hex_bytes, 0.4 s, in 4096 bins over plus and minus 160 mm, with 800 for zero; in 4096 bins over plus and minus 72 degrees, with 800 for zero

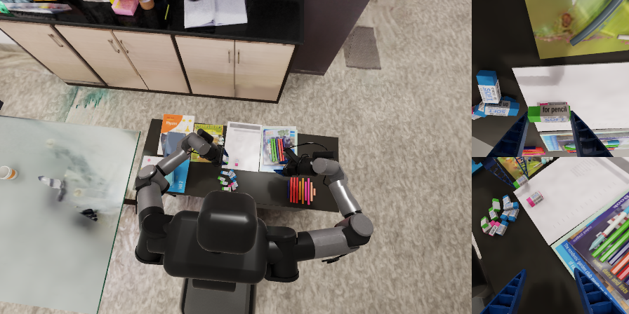R 237 1098 288, -59 78 21, 59 24 77, 54. L -41 1211 359, 46 89 -5, 13 -1 99, 43. Camera 1266, 1 95 30, 100 -1 0

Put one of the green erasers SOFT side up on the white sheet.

8008008008008008007727F880C80B7FB7F77F0AD9
